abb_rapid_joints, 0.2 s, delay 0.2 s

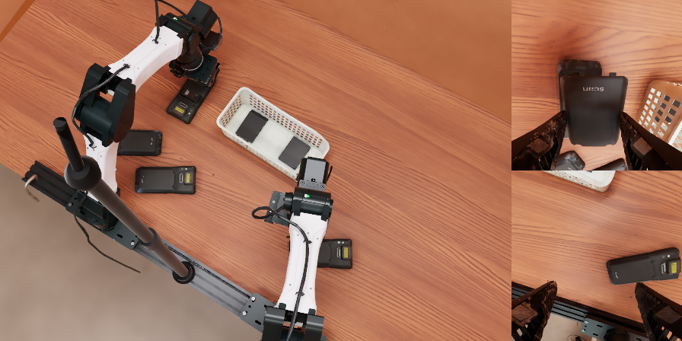R joints 21 77 59 -67 -7 6, 213 -146 145, 5 14 -99, 25 -96 -12, 81. L joints 0 118 93 -59 5 -5, 415 239 86, 10 -9 -99, 8 -99 9, 59. Camera -54 -205 1394, 24 15 -96, 52 -85 0
T_ROB_R: MoveAbsJ [21.3,77.1,59.4,-67.1,-6.7,6.3], vmax, fine, tool0;
T_ROB_R: g_MoveTo 80.8;
T_ROB_L: MoveAbsJ [0.2,118.4,93.3,-59.5,4.6,-4.8], vmax, fine, tool0;
T_ROB_L: g_MoveTo 59.1;

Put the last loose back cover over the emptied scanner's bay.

T_ROB_R: MoveAbsJ [23.1,81.5,61.2,-70.2,-0.6,-0.5], vmax, fine, tool0;
T_ROB_R: g_MoveTo 81.3;
T_ROB_L: MoveAbsJ [0.7,124.3,95.8,-59.4,0.0,0.1], vmax, fine, tool0;
T_ROB_L: g_MoveTo 48.5;
